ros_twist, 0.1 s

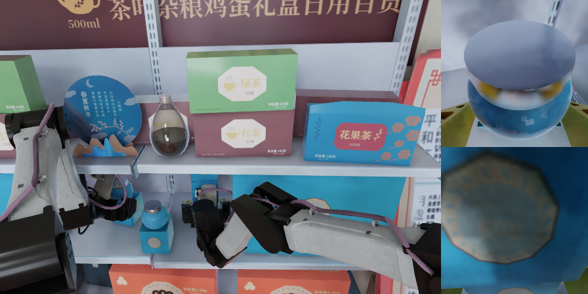R 527 113 -242, 99 13 -10, 13 -99 -2, 88. L 500 376 -218, 87 -21 -45, -24 -97 0, 87. Camera -238 8 364, 88 6 -47, 5 -100 -3

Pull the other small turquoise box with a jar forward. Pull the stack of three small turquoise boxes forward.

right_twist: {linear: {x: 0.001, y: 0.005, z: 0.006}, angular: {x: 0.00, y: 0.00, z: 0.00}}
right_gripper: {position: 0.079}
left_twist: {linear: {x: 0.000, y: 0.000, z: 0.000}, angular: {x: 0.00, y: 0.00, z: 0.00}}
left_gripper: {position: 0.079}
